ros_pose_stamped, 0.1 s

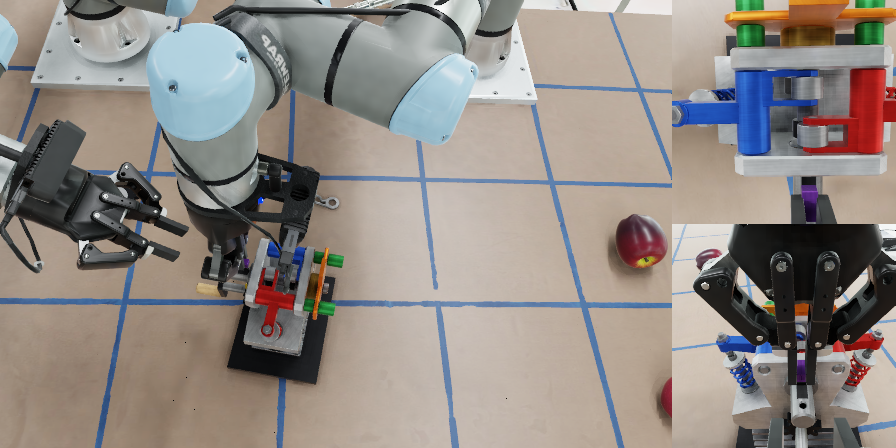R 561 -136 218, 16 86 -49, 98 -18 0, 29. L 574 -61 202, 0 0 -100, 98 -19 0, 8. Camera 866 18 799, -50 6 -87, 2 100 6
right_pose: {position: {x: 0.5609, y: -0.1357, z: 0.2177}, orientation: {x: -0.665, y: -0.552, z: -0.386, w: 0.324}}
right_gripper: {position: 0.0288}
left_pose: {position: {x: 0.5740, y: -0.0605, z: 0.2020}, orientation: {x: -0.771, y: -0.637, z: 0.001, w: 0.001}}
left_gripper: {position: 0.0083}

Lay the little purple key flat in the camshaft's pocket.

right_pose: {position: {x: 0.5610, y: -0.1358, z: 0.2180}, orientation: {x: -0.664, y: -0.552, z: -0.386, w: 0.324}}
right_gripper: {position: 0.0291}
left_pose: {position: {x: 0.5748, y: -0.0621, z: 0.1967}, orientation: {x: -0.769, y: -0.639, z: 0.001, w: 0.001}}
left_gripper: {position: 0.0000}
